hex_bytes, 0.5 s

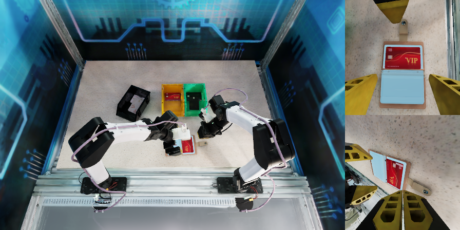R 140 882 389, -50 86 -14, 83 52 20, 0. L 36 895 367, 56 83 4, 8 -1 -100, 91. Camera 942, 0 87 50, 100 -1 0

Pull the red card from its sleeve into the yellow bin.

74C8258EA84A84A911FFF800800800800800800058
